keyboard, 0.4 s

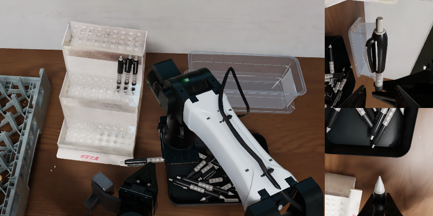R 89 710 332, 0 100 -2, 12 -2 -99, 9. L 40 706 297, 31 16 94, -5 -98 18, 28. Camera 879, 8 84 54, 100 -9 0

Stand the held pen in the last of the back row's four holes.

R> x9 L> d4 f1 w11 x1
